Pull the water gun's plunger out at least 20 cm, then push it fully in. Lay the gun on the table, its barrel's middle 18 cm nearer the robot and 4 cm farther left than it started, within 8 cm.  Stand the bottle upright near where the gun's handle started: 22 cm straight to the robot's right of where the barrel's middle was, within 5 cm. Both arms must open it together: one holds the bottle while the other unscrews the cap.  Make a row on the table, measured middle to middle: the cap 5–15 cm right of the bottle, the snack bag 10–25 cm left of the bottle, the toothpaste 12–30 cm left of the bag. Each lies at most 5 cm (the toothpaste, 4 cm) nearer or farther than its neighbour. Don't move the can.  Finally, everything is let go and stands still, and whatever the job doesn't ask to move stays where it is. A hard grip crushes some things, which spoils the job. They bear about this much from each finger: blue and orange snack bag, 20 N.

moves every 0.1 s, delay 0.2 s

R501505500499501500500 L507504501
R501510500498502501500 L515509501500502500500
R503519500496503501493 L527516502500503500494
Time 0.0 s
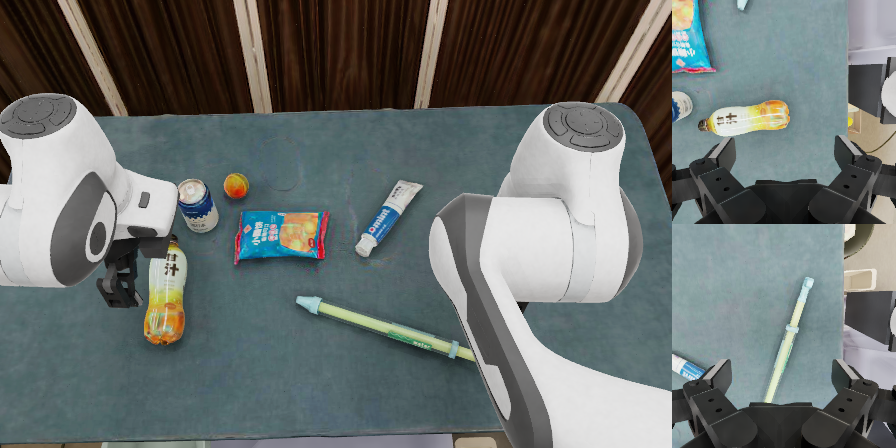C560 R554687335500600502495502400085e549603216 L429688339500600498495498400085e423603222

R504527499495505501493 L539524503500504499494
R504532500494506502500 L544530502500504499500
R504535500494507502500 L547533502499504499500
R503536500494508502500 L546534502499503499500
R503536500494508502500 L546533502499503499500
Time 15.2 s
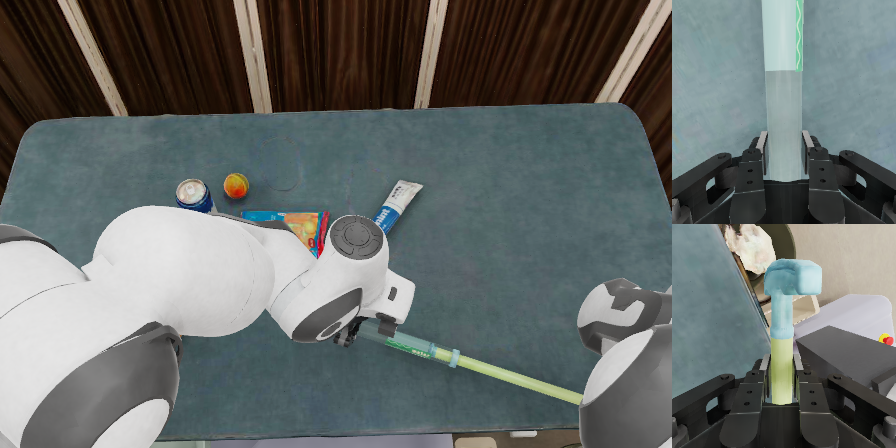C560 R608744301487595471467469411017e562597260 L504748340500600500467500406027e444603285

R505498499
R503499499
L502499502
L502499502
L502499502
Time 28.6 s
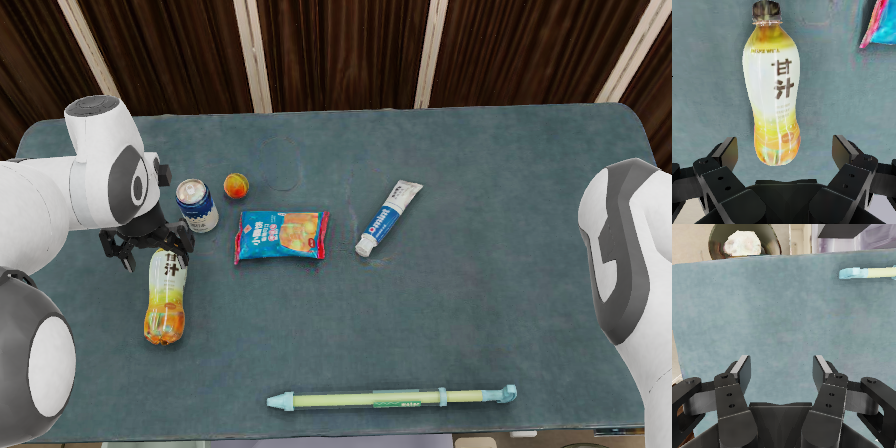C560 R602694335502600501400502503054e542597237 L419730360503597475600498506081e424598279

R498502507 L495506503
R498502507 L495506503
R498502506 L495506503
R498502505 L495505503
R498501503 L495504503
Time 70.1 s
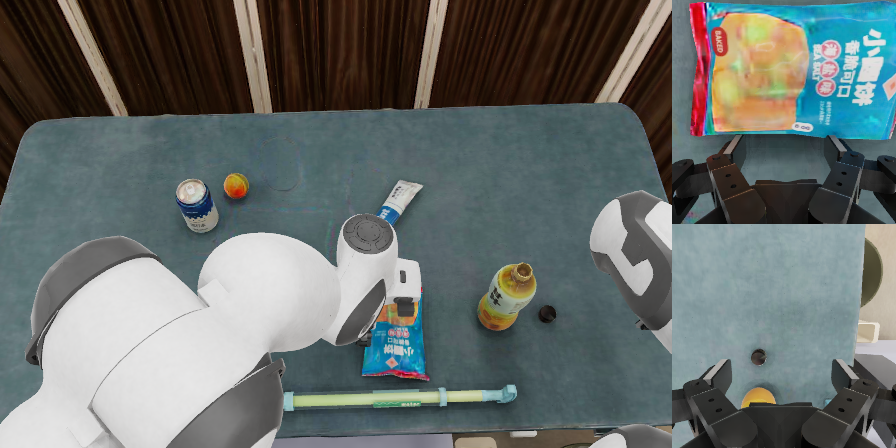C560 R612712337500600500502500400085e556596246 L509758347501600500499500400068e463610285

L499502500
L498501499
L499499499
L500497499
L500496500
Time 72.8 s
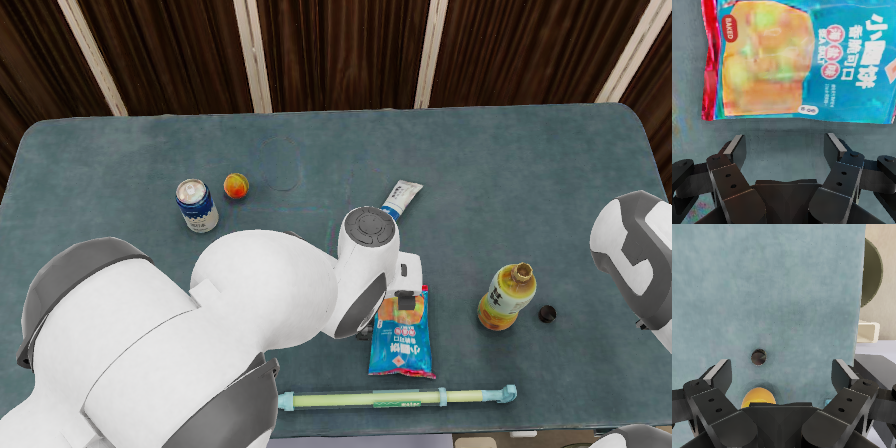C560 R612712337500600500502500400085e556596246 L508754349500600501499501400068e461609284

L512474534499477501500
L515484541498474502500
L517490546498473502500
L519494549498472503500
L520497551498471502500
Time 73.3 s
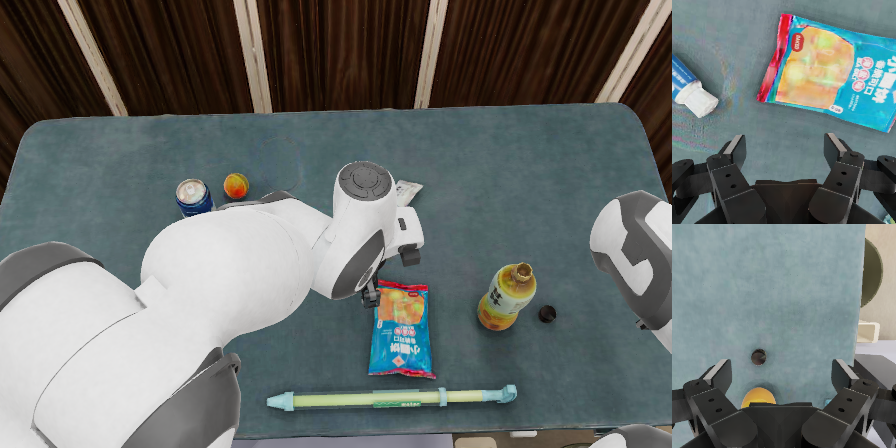C560 R612712337500600500502500400085e556596246 L509740359502600501524501403068e456605282

L522499552498470502500
L522500552498470502500
L522500551497472502505
L521500548497474501505
L520502540498479501500
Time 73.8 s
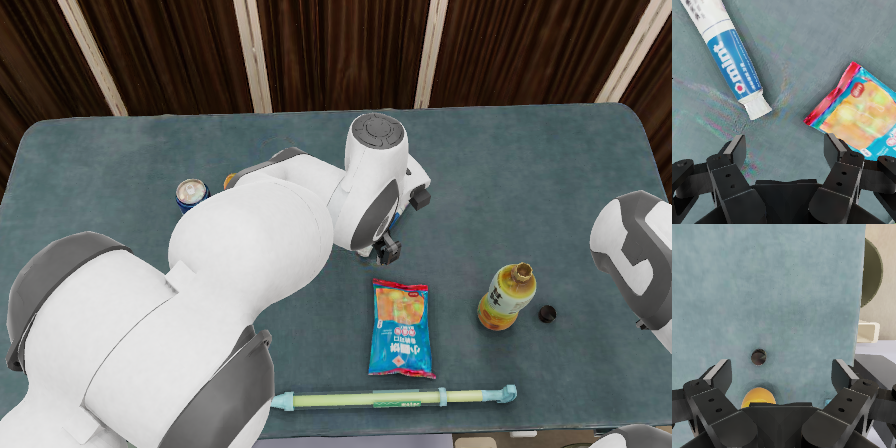C560 R612712337500600500502500400085e556596246 L512735376501600502556501417069e461610287

L518503534498482501500
L517504528498485501500
L516504523497487501500
L514505521497489500500
L513505518497490500500
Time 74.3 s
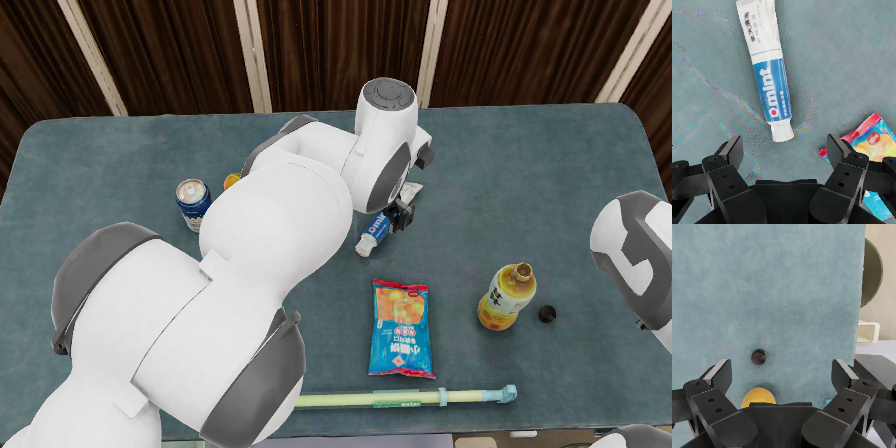C560 R612712337500600500502500400085e556596246 L515732388500600502574501433073e466615292

L512506515498492500500
L511506513498493500500
L512505512498493500500
L512505512497493500500
L511505511497494501500
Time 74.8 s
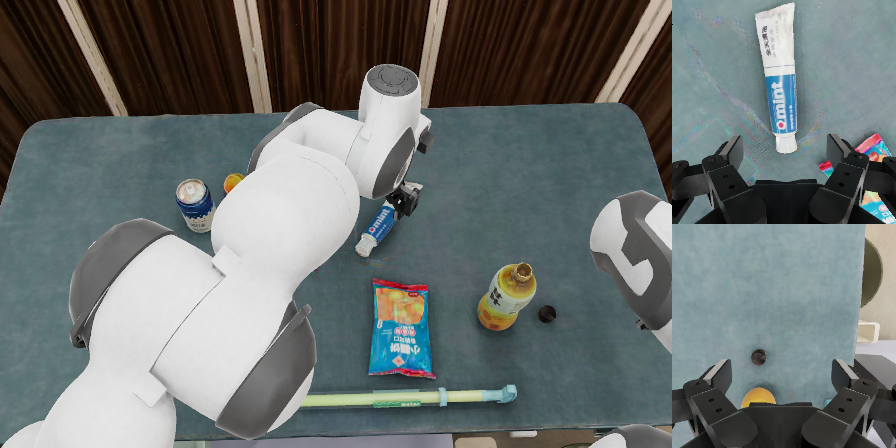C560 R612712337500600500502500400085e556596246 L516731393500600502580501440073e468618294

L510506509498496501500
L509507507498497500500
L509508505498498500500
L508507504498498500500
L508507504498498500500
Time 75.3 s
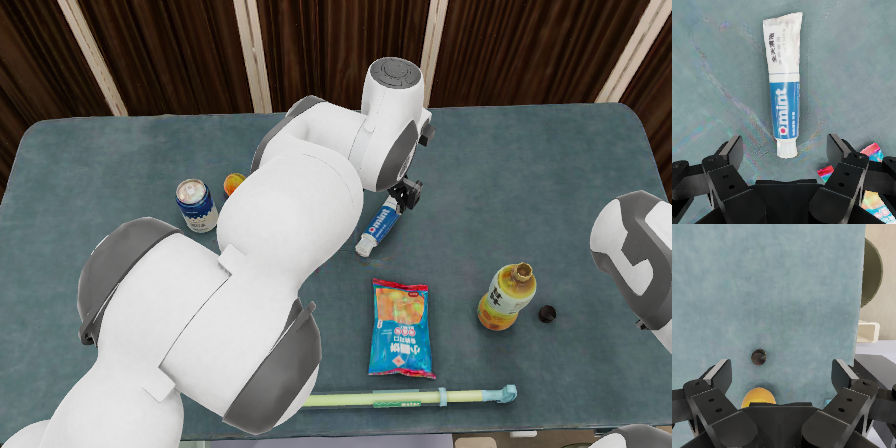C560 R612712337500600500502500400085e556596246 L517731395500600502583501444073e469620296

L508506504
L506504503
L504502503
L502500501
L500498500
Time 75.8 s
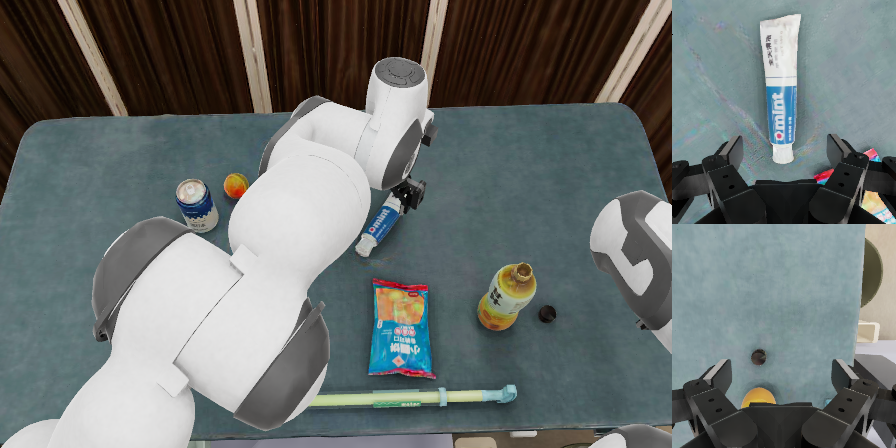C560 R612712337500600500502500400085e556596246 L519733396500600500584500445073e471622297

L499497499
L498498499
L499498498
L499499497
L499499497
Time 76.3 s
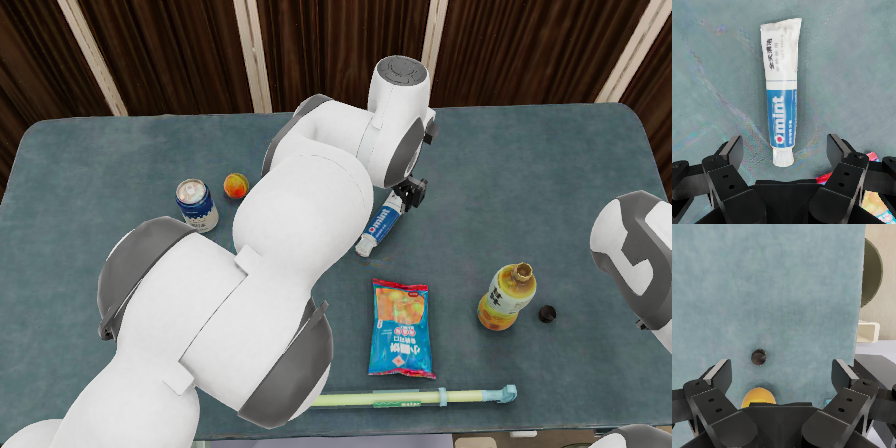C560 R612712337500600500502500400085e556596246 L519733396500600501584500445073e471623297

L499499497
L499499497
L499499497
L499499497
L499499497
L499499497
L499499497
L499499497
L500499498
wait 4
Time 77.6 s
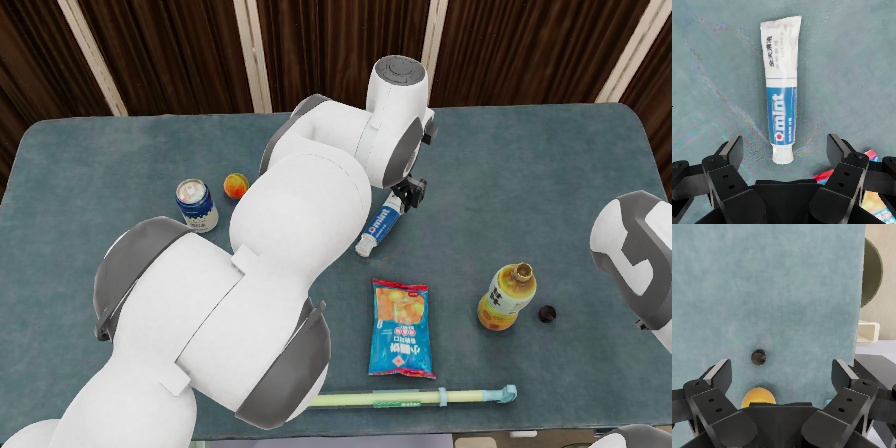C560 R612712337500600500502500400085e556596246 L519732396500600500584500446073e471622297

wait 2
L500508502500500500495
L499515503500500500495
L499530504
L500543507
L501545510
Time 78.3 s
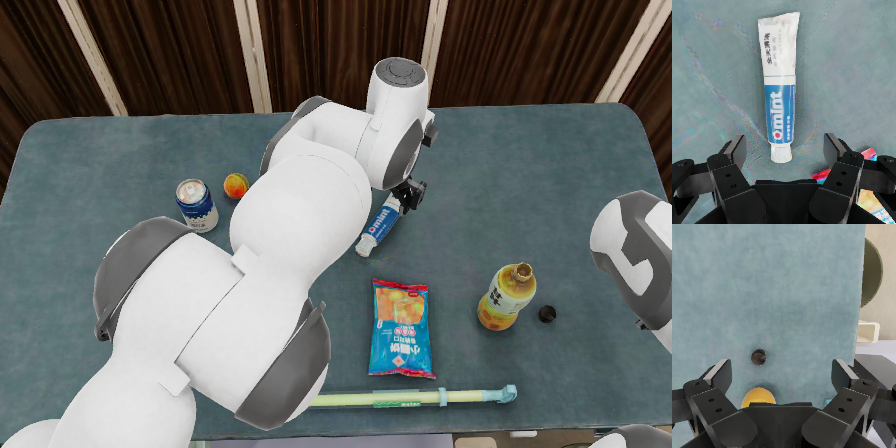C560 R612712337500600500502500400085e556596246 L519733395500600499584500446067e471623297

L502547512
L502543513
L503537513
L504531513
L505525513
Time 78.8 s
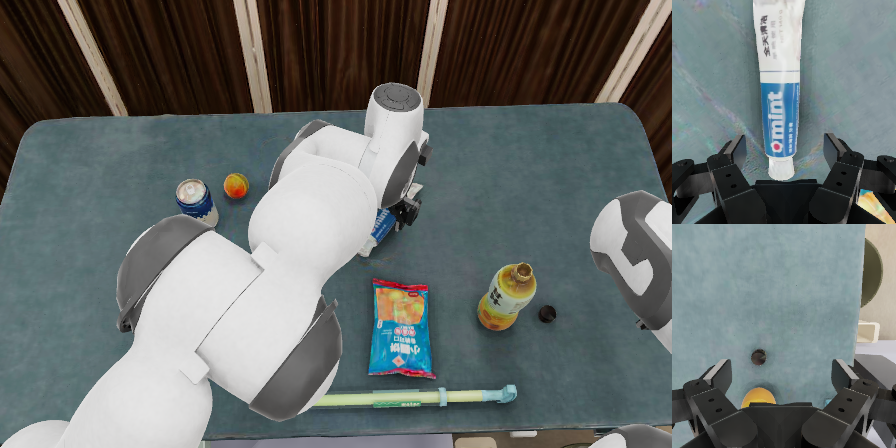C560 R612712337500600500502500400085e556596246 L518747394499600498584500446067e474627300

L505521513
L506518513
L506517514
L506518514
L505518514
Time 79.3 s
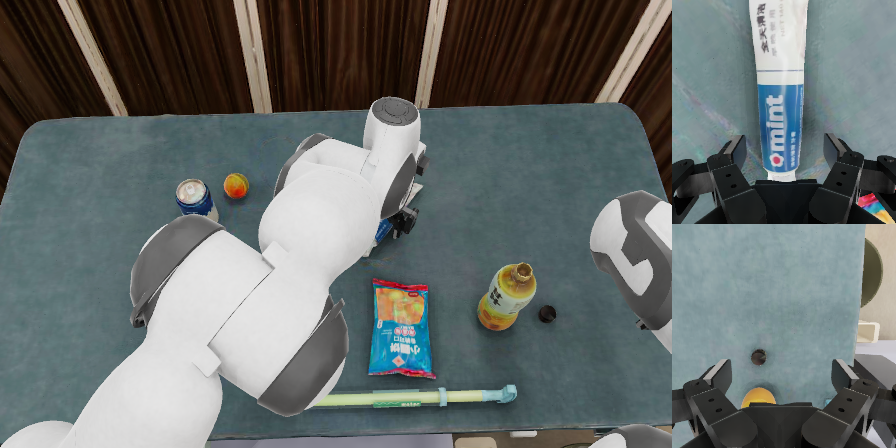C560 R612712337500600500502500400085e556596246 L517753394499600498584500446067e475630302

L505517514
L506516514
L506513514
L506511514
L506509514
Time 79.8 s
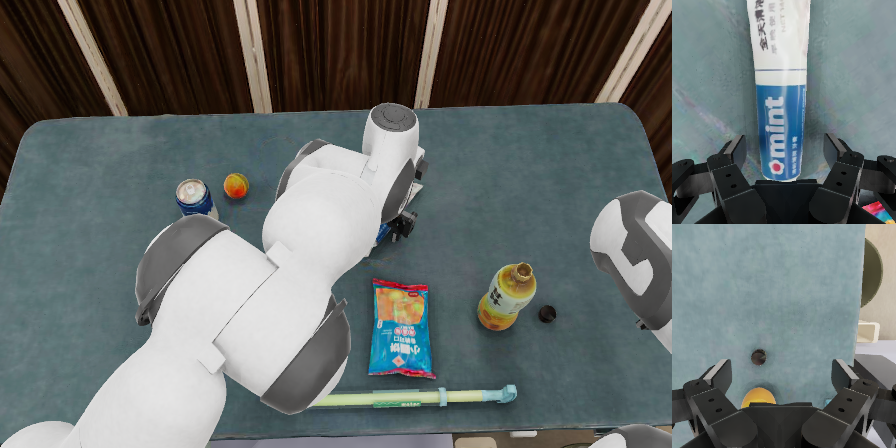C560 R612712337500600500502500400085e556596246 L517756393499600498584500446067e476632303

L506508515
L506508515
L505508513
L504507509
L503505504
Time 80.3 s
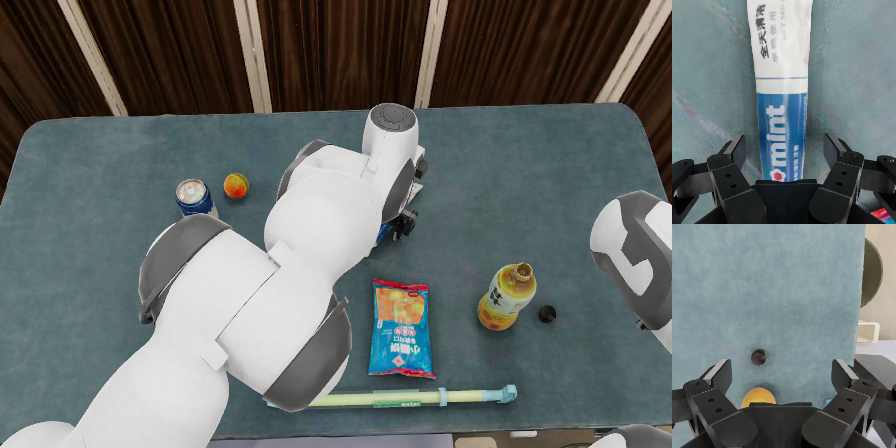C560 R612712337500600500502500400085e556596246 L518757395500600499584500446067e476633304

L502501501
L501498499
L500497499
L499497498
L498497498
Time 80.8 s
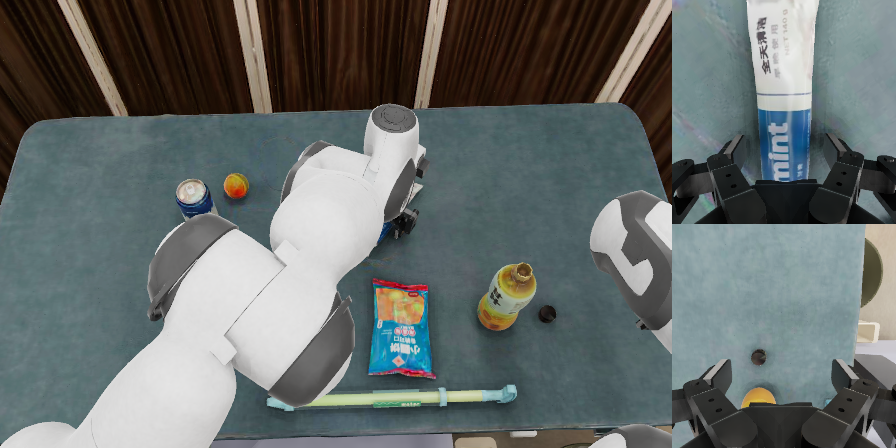C560 R612712337500600500502500400085e556596246 L519759398500600500584500445067e477636305

L498498498
L498498498
L498498498
L498498498
L498498498
L498498498
L498498498
L498498498
L498498497
L498499497
L498499497
L498500498
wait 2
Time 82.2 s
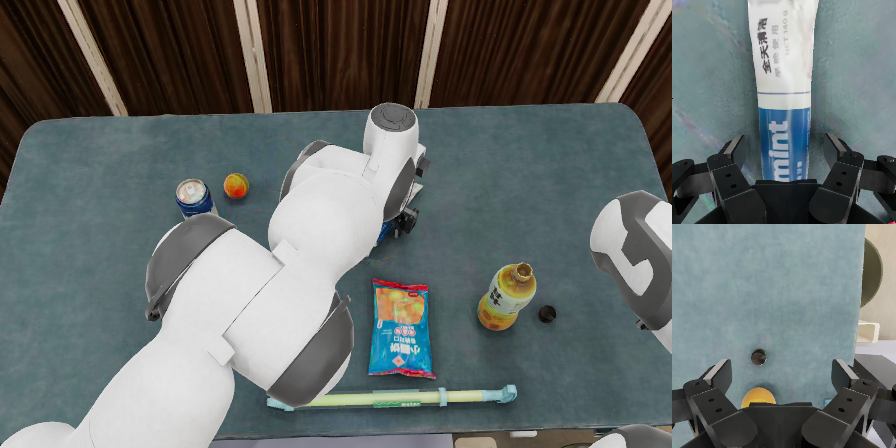C560 R612712337500600500502500400085e556596246 L519759397501600500584500446067e476635305

hold
hold
hold
L501500500500500501460
L501500500500500501460
L501500500500500501460
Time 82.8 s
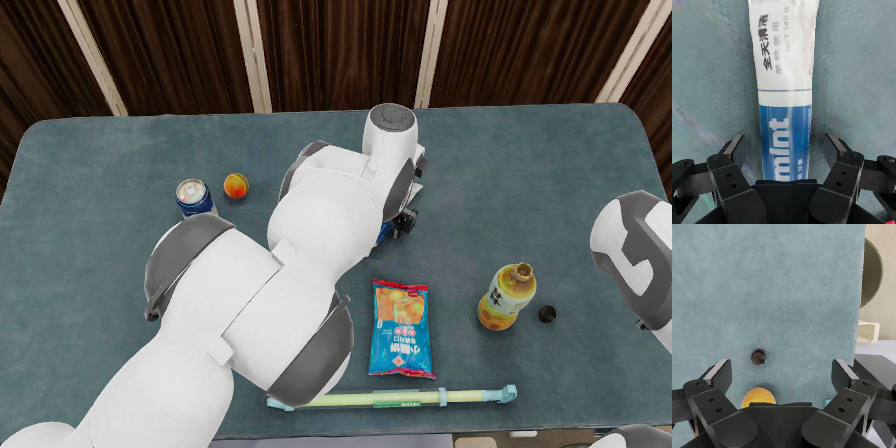C560 R612712337500600500502500400085e556596246 L518759397500600500584499446065e476635305

L501500500500500501460
L501500500500500501460
L500500501500499501461
L500500501500499501461
L499500501500499501461
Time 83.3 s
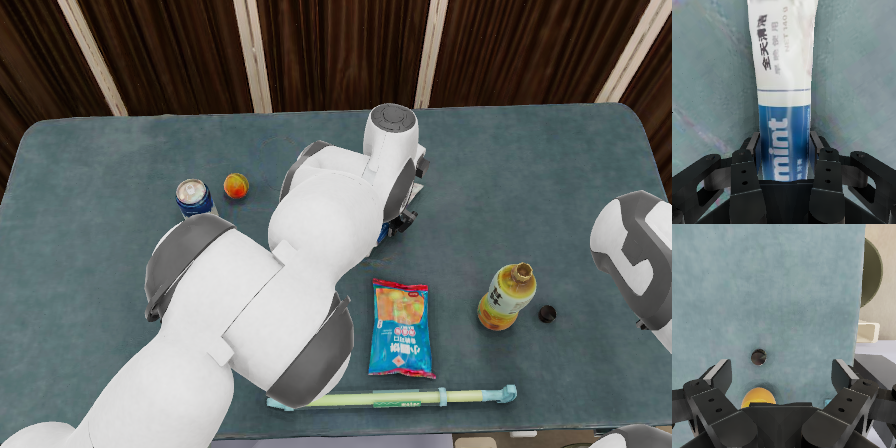C560 R612712337500600500502500400085e556596246 L519759397500600500584500445039e476635305

hold
hold
hold
hold
L500494501
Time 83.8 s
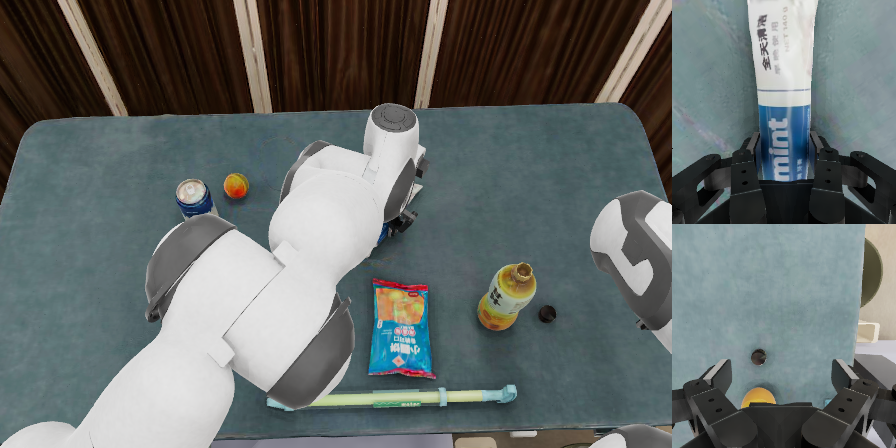C560 R612712337500600500502500400085e556596246 L519759397500600500584500446039e477635304

L499487499
L491477489
L483468479
L474469467
L467474457
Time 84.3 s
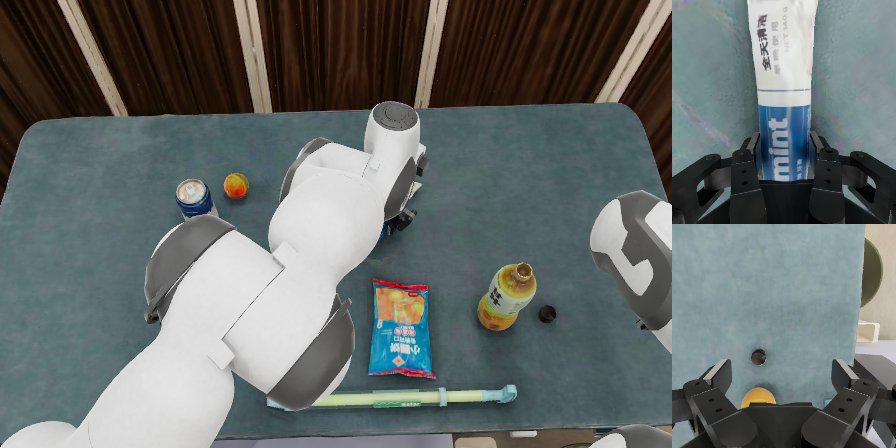C560 R612712337500600500502500400085e556596246 L518757397499600500584501446039e476633303

L463481452
L472488462
L472492462501501497490
L472494462502502497490
L468495459502502497490
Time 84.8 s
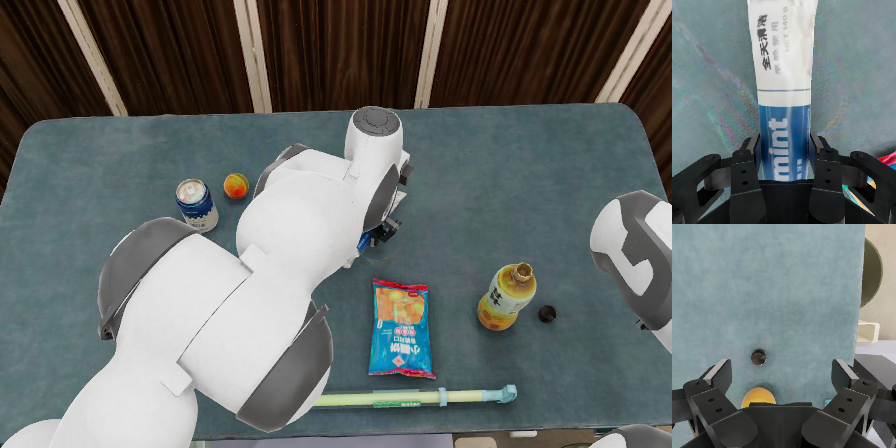C560 R612712337500600500502500400085e556596246 L508750386498600498585501447039e471622296

L475495466502502497490
L474494465502502497490
L472493464503503497490
L469493460503503497490
L475493467503503497490
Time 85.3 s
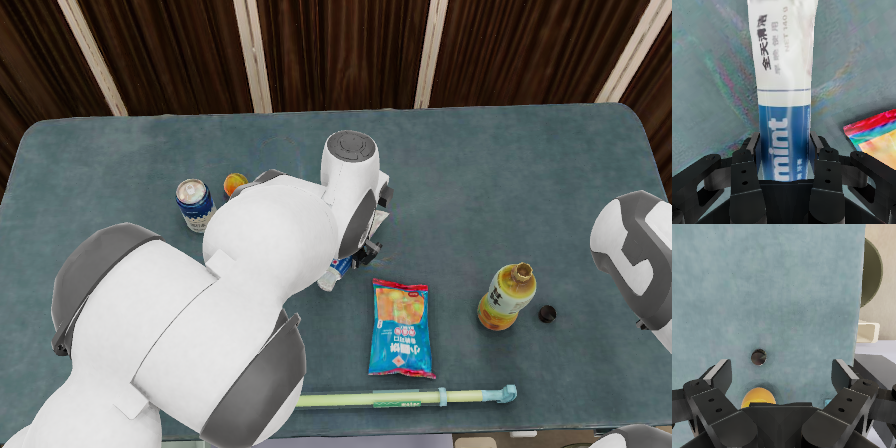C560 R612712337500600500502500400085e556596246 L499750374498600497585501448039e465614291

L475492465502503497490
L474492464502502497490
L471492461503502497490
L477493468503502497490
L476493466503501496490
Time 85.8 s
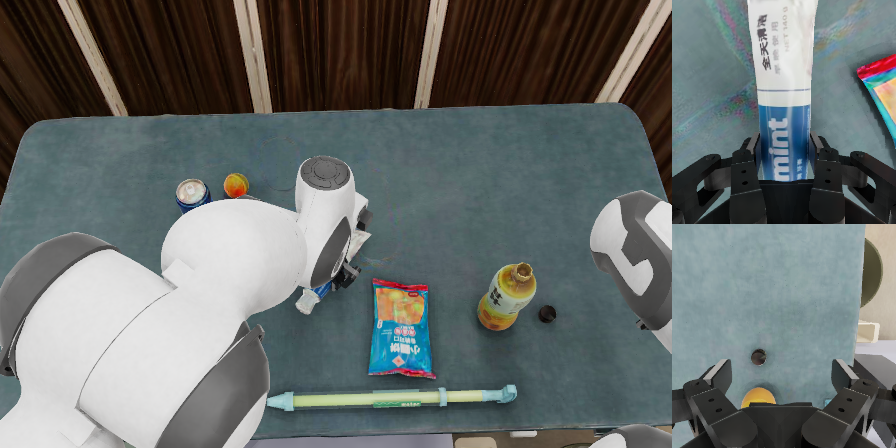C560 R612712337500600500502500400085e556596246 L490750363497600497585501447039e458608286

L476494465503501496490
L472495461503501496490
L479494468503501496490
L481498469502501496490
L484501472503501496490
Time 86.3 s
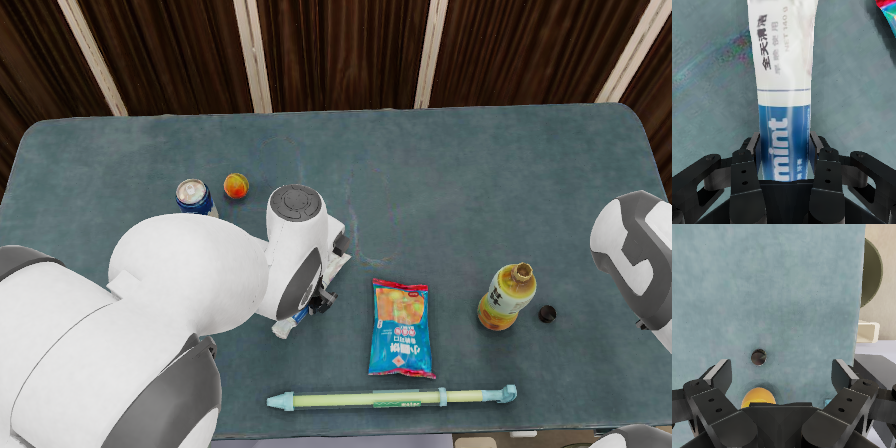C560 R612712337500600500502500400085e556596246 L479750351497600498584502446039e451603281

L485504475503500496490
L486506477503500497490
L491503484503501497490
L495504489503501497490
L498504493503501497490
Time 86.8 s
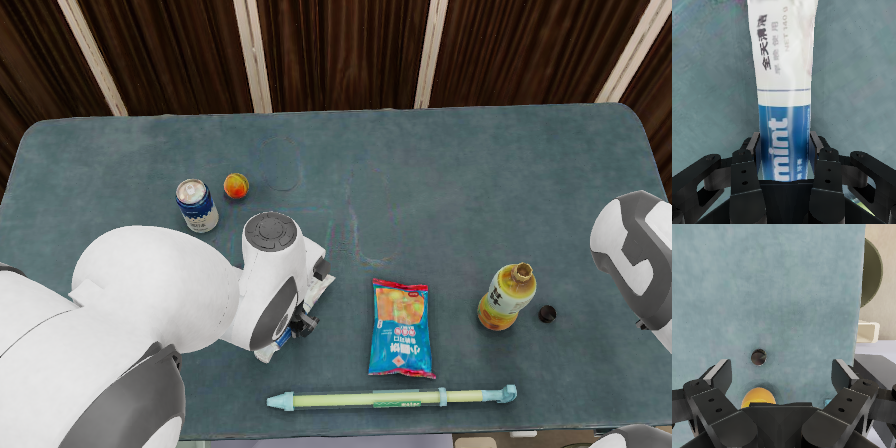C560 R612712337500600500502500400085e556596246 L473753342497600497585501447039e445601279

L500505495503501496490
L500507496503501496490
L500508496503501497490
L498509498503501498490
L497510501503502498490
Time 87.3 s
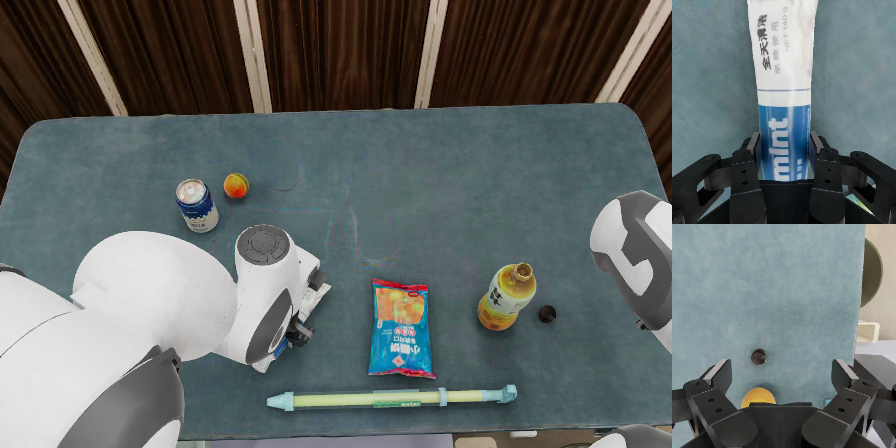C560 R612712337500600500502500400085e556596246 L472755338498600497585500447039e445601279

L497510503503502498490
L497508504503502498490
L498506504503501499490
L499504504503501499490
L499502505503501499490
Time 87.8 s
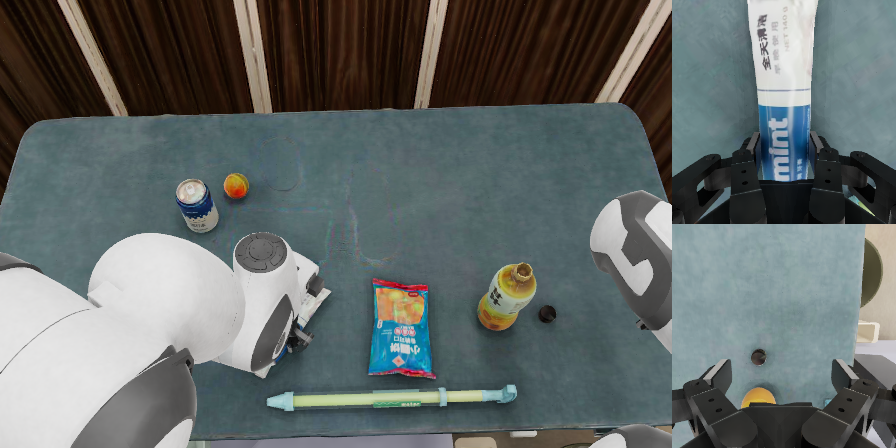C560 R612712337500600500502500400085e556596246 L471757337499600497585499447039e447602280

L500502505503501499490
L500502505503501498490
L499502503503501499490
L498502502
L498501500
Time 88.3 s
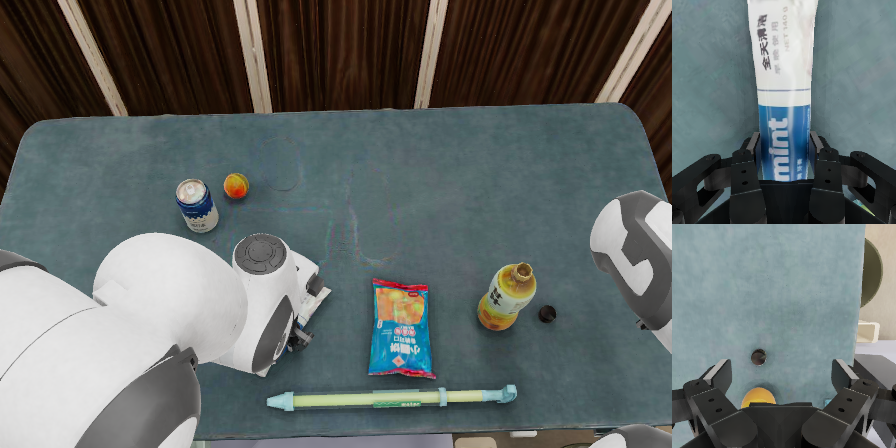C560 R612712337500600500502500400085e556596246 L471758338500600499585500447039e448602280

hold
hold
hold
hold
L501499500500500499522
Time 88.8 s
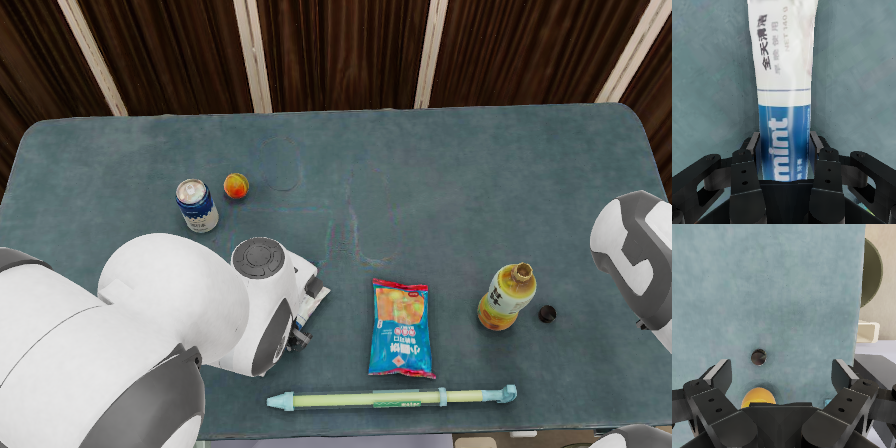C560 R612712337500600500502500400085e556596246 L471758338500600500584501446039e449602280

L501499500500500499522
L500499500500500500522
L500499499499500500516
L500499499499500500507
hold
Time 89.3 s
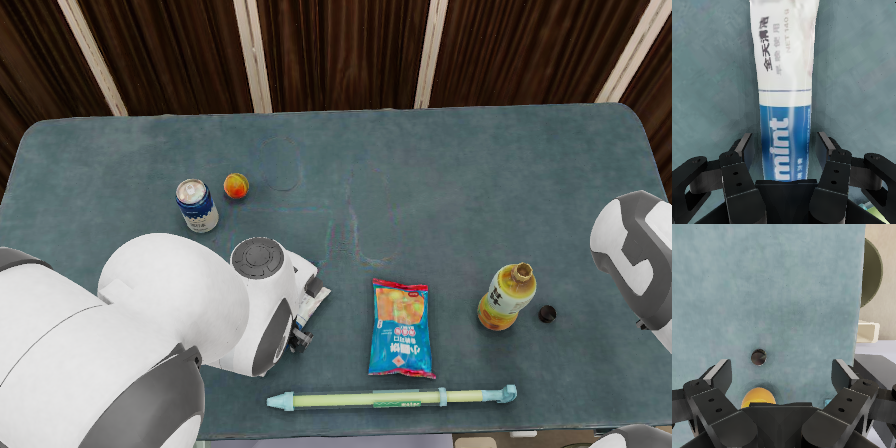C560 R612712337500600500502500400085e556596246 L471758338500600501584500446058e448602280

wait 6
L500492499
L500486499
L500469499
L501455497
L496442491500499499512
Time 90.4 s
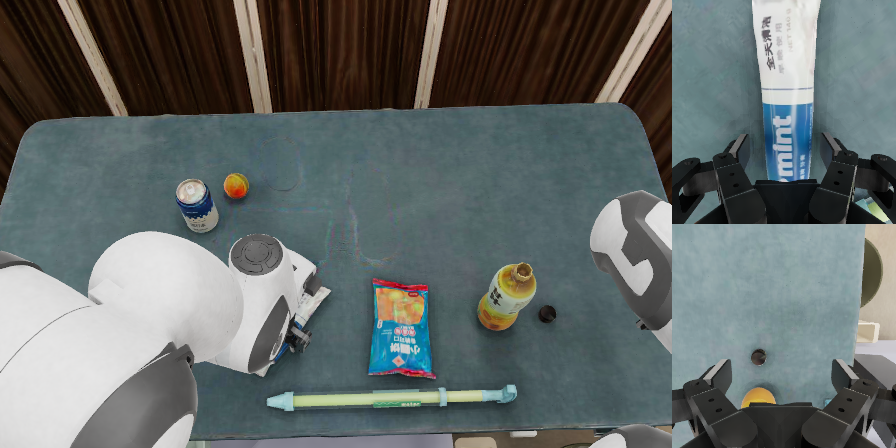C560 R612712337500600500502500400085e556596246 L470757339499600500584501445061e445601279

L491434485500498497512
L480431477500498496517
L470430472501498496508
L465433470501498496512
L465436469502498496500
